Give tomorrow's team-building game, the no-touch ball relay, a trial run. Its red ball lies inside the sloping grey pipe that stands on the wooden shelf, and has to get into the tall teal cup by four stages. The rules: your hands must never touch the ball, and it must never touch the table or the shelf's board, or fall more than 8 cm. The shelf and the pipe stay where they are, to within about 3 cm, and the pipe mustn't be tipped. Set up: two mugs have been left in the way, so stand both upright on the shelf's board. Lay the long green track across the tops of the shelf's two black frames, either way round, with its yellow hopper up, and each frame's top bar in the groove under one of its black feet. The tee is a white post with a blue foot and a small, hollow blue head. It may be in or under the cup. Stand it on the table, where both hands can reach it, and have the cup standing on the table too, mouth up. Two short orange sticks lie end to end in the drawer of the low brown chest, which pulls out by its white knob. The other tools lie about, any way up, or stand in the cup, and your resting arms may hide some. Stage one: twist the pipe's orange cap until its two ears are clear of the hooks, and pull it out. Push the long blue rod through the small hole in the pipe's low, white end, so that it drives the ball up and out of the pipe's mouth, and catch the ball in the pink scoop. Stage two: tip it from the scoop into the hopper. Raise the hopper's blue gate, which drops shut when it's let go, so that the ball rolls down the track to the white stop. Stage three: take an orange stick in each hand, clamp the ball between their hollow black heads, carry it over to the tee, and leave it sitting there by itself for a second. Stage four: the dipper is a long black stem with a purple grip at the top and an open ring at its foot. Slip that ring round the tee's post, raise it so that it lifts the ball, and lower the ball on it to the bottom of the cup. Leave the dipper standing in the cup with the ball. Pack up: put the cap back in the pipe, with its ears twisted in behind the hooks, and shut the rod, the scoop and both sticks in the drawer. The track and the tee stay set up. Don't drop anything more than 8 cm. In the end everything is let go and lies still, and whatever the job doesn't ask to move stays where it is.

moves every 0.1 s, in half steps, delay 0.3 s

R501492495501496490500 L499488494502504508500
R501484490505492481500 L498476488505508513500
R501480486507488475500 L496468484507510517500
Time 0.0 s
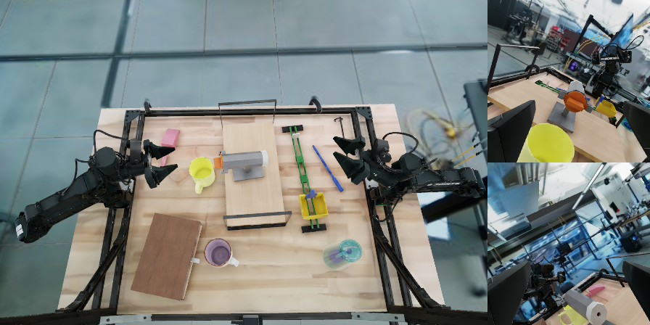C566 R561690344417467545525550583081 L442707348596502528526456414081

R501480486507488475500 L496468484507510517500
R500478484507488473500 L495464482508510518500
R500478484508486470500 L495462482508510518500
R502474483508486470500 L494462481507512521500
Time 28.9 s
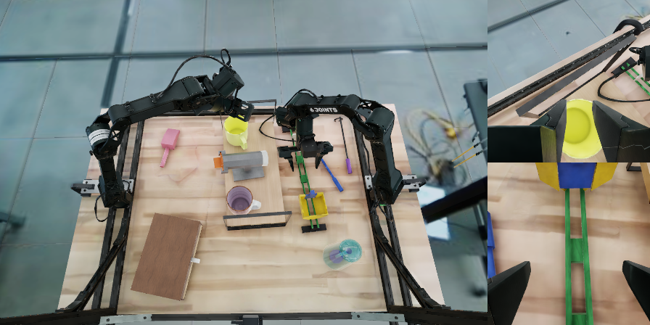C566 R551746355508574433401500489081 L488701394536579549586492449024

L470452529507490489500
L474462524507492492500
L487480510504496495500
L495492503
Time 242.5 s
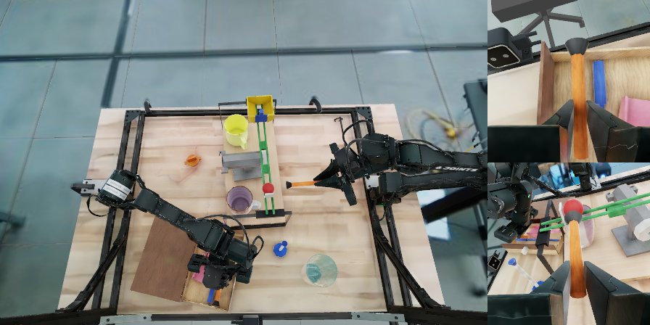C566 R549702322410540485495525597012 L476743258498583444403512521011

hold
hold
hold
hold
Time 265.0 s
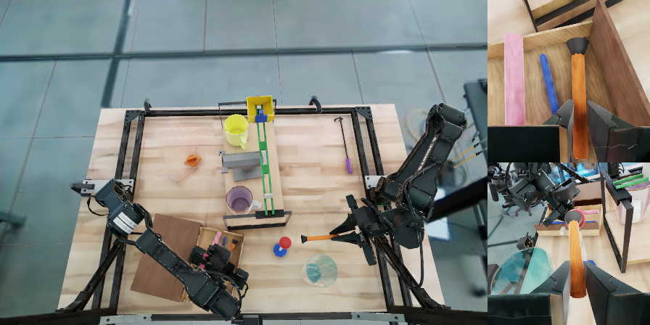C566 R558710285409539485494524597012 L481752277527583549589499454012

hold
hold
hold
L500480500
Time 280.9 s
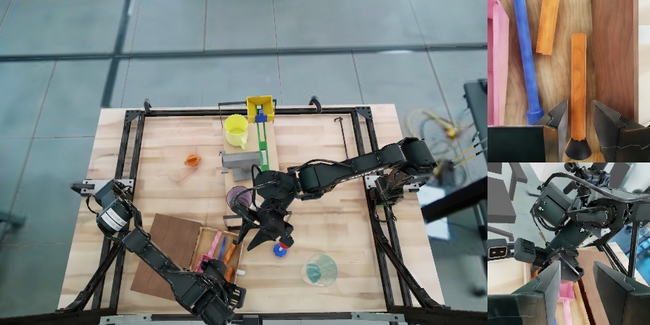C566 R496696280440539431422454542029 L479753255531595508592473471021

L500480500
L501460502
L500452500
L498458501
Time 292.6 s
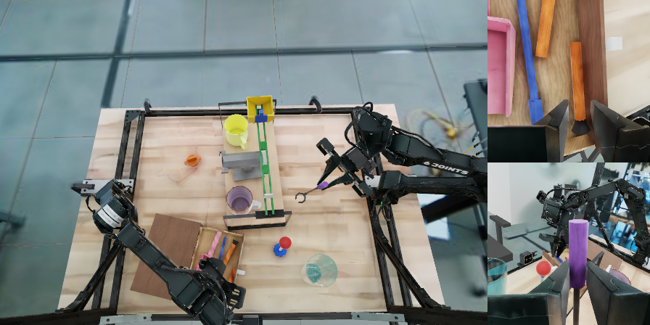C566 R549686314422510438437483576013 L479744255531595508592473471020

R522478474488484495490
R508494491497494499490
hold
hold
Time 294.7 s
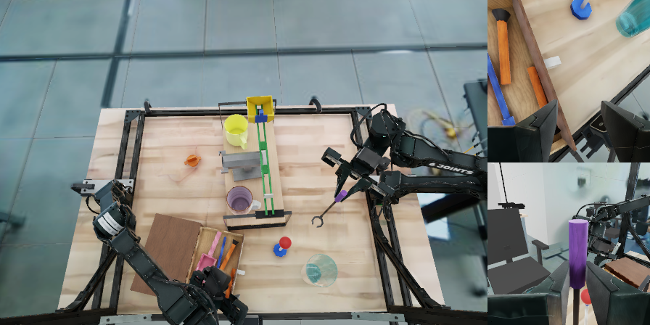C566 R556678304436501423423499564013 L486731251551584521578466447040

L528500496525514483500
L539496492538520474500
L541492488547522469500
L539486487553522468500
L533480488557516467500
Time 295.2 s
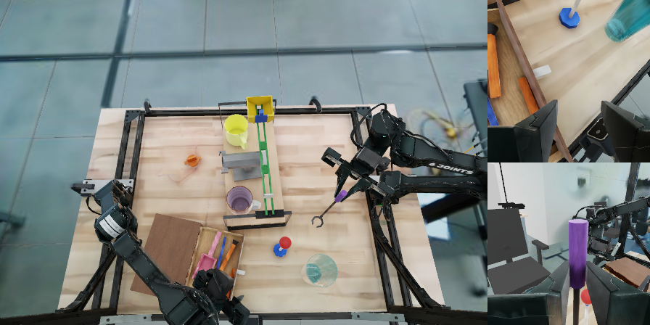C566 R556678304436501423423499564013 L490732251559577526571466439040

L524480489557510470500
L513478490554506474500
L505480493545502479500
L500484493535500485500
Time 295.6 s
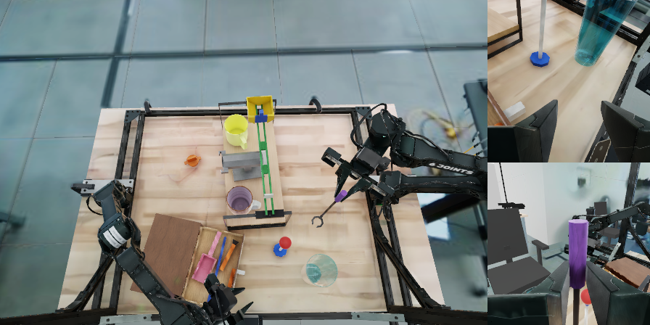C566 R556678304436501423423499564013 L497729248578549539554479418040

L498492497522498490500
L499496498510500497500
hold
hold
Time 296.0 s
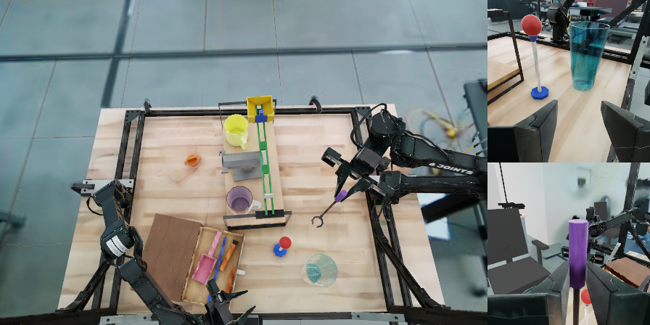C566 R556678304436501423423499564013 L498727246584526547550496413040

hold
hold
R496504500
R485512502
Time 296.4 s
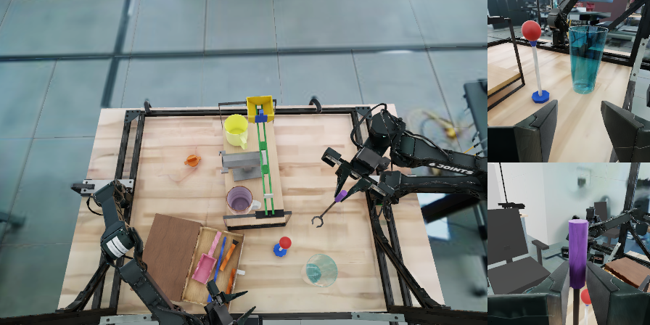C566 R556678304436501423423499564013 L498726246585524548550498413040

R469524502
R458538499
R450552497
R451558491
R454564487
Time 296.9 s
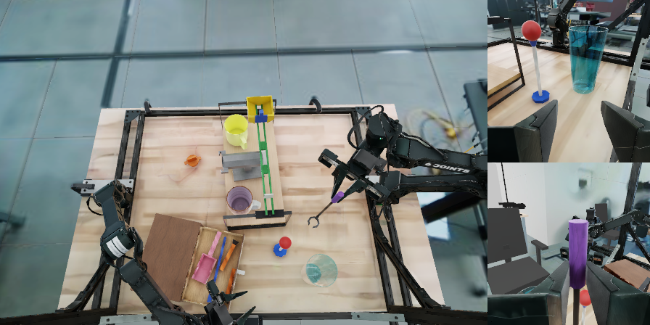C566 R553680304437500423423497563013 L498726246585524548549498413040

R461566483502502499490
R469566481
R477560481
R486550483
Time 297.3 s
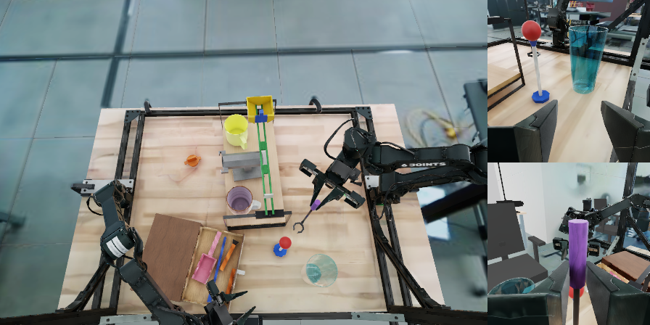C566 R543693302436501423423499564013 L498726246585524548549498413040

R492538486
R496524493
R498510497
hold
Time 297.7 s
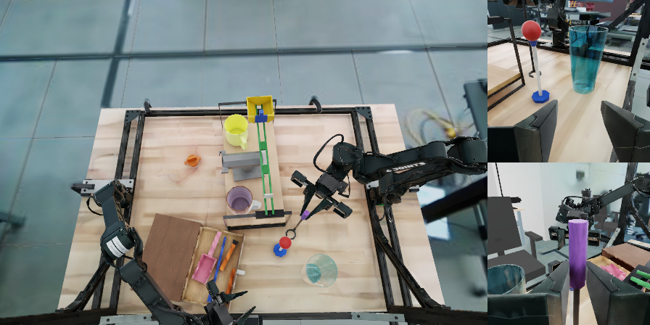C566 R538704299436502423423499564013 L498726246585524548549498413040

hold
hold
hold
hold
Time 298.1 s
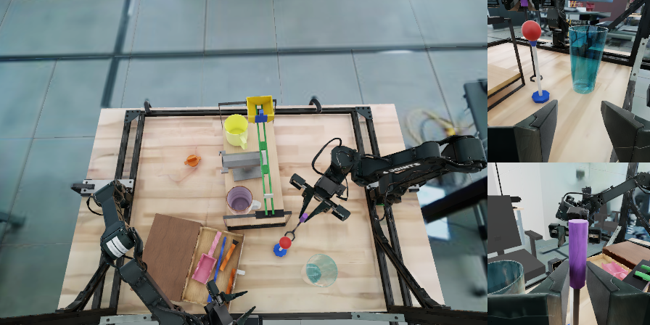C566 R538706298436502423423499564013 L498726246585524548549498413040

R498500497
R496500493
R493500492498500501490
R493498492
R492498491497500502490
R491500489
R491498489
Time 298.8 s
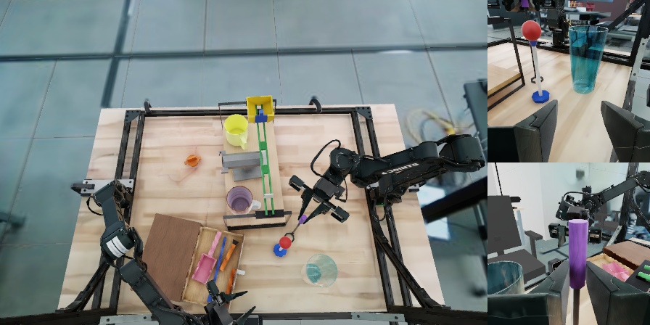C566 R537707297436502423423499564013 L498726246585524548549498413040

R490498490
R489498488
R491500489
R491498489
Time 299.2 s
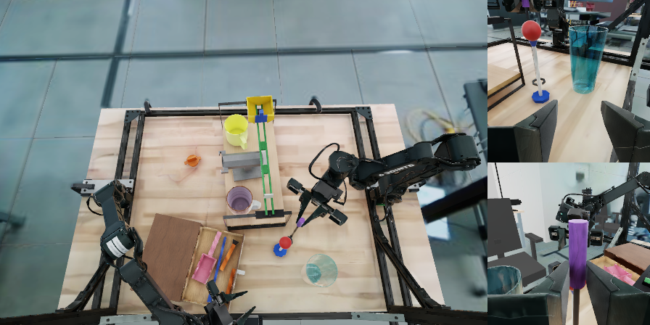C566 R536707295436501423423500564013 L498726246585524548549498413040

R490498490
R490496487
R491496489
R492492491
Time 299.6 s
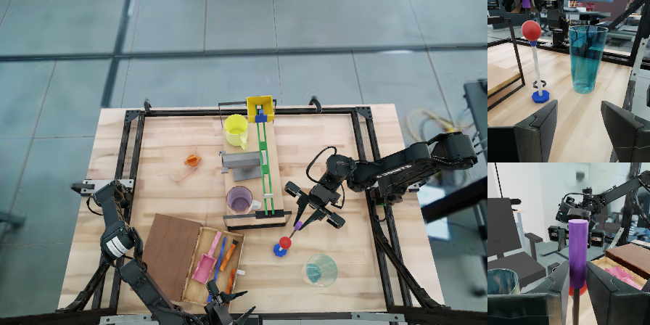C566 R534707292436501423423500564013 L498726246585524548549498413040

R494488494
R498480497
R499470498
R500456500
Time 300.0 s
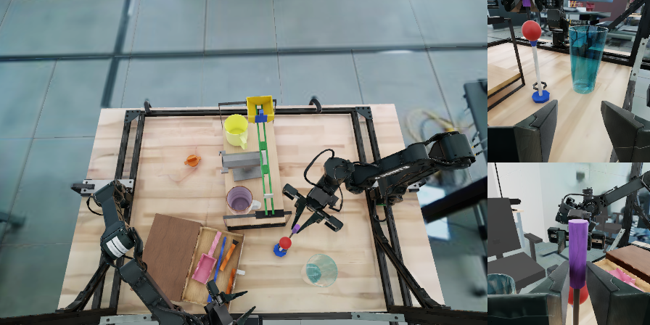C566 R532706290436501423423500564013 L498726246585524548549498413040

R500446500
R500442500
R501440497
R499446498
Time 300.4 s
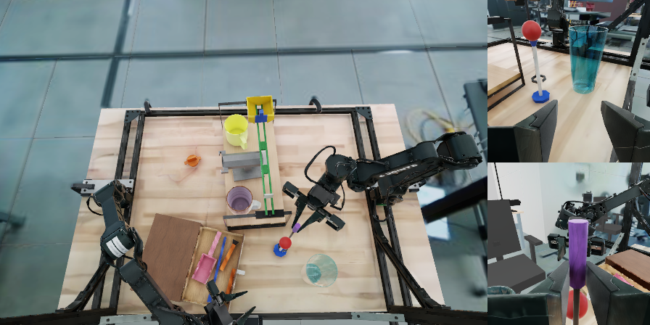C566 R532700290436501423423500564013 L498726246585524548549498413040

R500450500
R500462500
R502468499
R502484499
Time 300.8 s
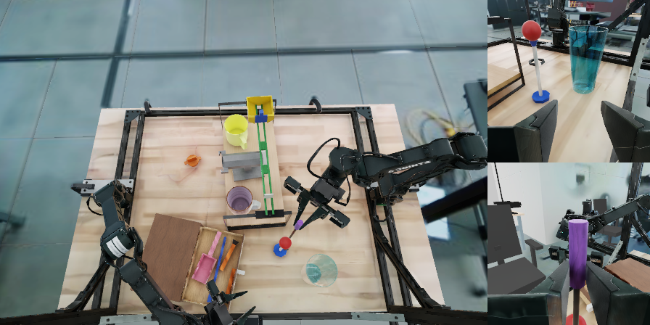C566 R531689290436501423423500564013 L498726246585524548549498413040

R502492499
hold
hold
hold
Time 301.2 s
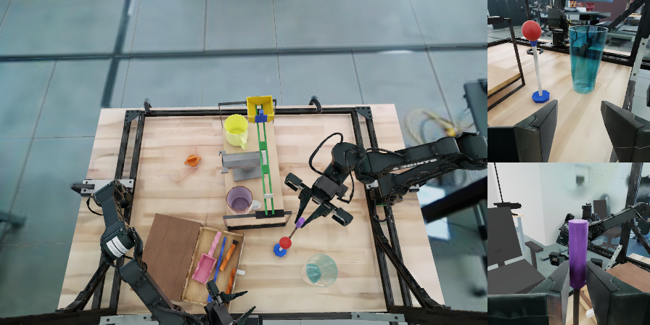C566 R531684290436501423423500564013 L498726246585524548549498413040

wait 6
R497496499
R495490496
R495486496
R496486498
R499486498
R500486500
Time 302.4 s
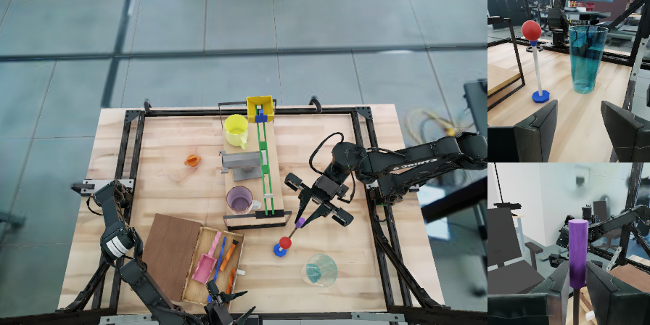C566 R531682289436501423423500564013 L498726246585524548549498413040

R500484500
R500484500
R502484499
R500486500
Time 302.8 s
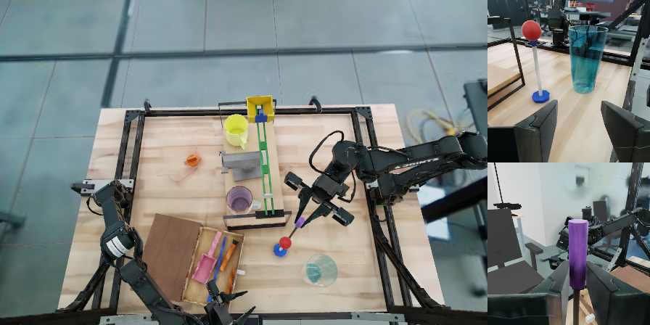C566 R530679289436501423423500564013 L498726246585524548549498413040

R500484500
R500484500
R500476500
R502468499
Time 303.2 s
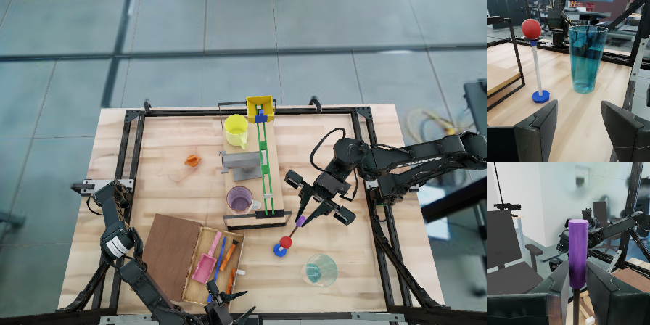C566 R530676289436501423423500564013 L498726246585524548549498413040

R502468499
R500472500
R500486500
R500494500
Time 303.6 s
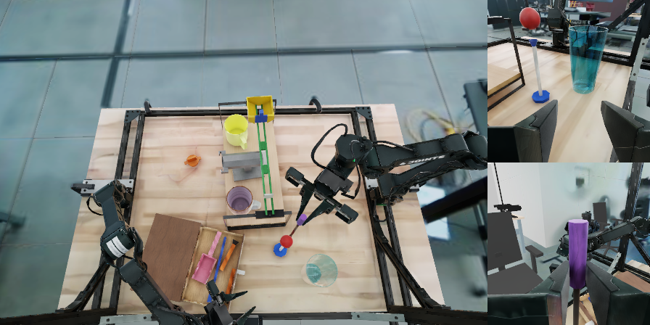C566 R530672289436501423423500564013 L498726246585524548549498413040

hold
hold
hold
hold
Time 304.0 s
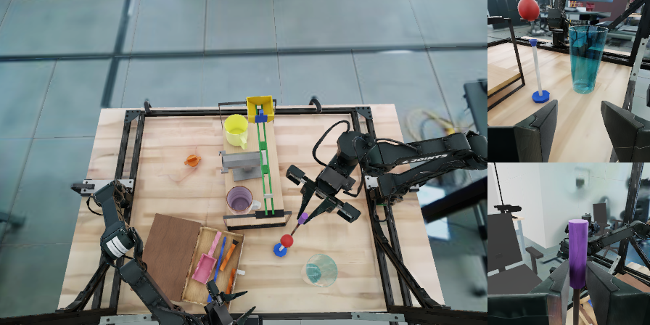C566 R530669289436501423423500564013 L498726246585524548549498413040

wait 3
R525500472500486500490
R585500415500458500490
R637502378500438500490
R626502403501446502490
R561502458500474500490
R514502492
hold
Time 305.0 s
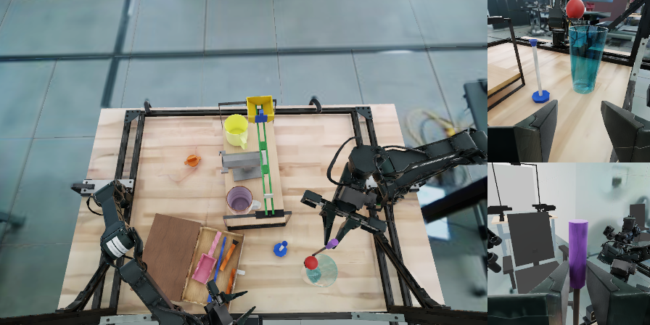C566 R548669273460501408408500540013 L498726246585524548549498413040

hold
hold
hold
hold
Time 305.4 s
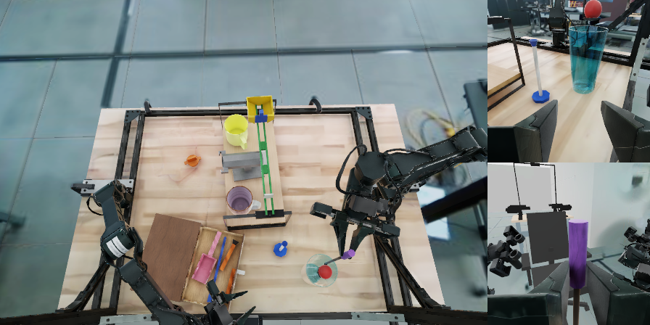C566 R552669270467501406406500533013 L498726246585524548549498413040

hold
R499512503
R499522503
R499520503
R501520502
R498524501
R500520500
